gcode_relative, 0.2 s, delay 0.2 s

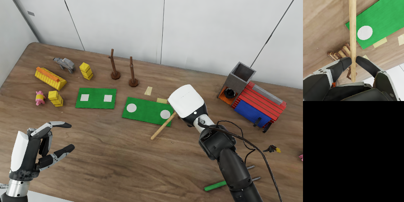R 522 -60 71, 37 -5 -93, 51 85 16, 7, tips -6 143 174, -4 169 169, -12 129 110, -34 125 105, -51 127 109. L 313 217 197, 50 -83 -25, 65 17 74, 50, tips 56 120 171, 51 191 164, 41 132 105, 62 129 97, 78 128 96. Camera 169 -42 764, 46 10 -88, 22 -98 0

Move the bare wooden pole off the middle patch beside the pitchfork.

T1 G91 G1 X-9.9 Y-26.5 Z-7.2 A-0.3 B3.4 C-0.1 S0.0
T2 G91 G1 X0.0 Y0.0 Z0.0 A0.0 B0.0 C0.0 S49.5
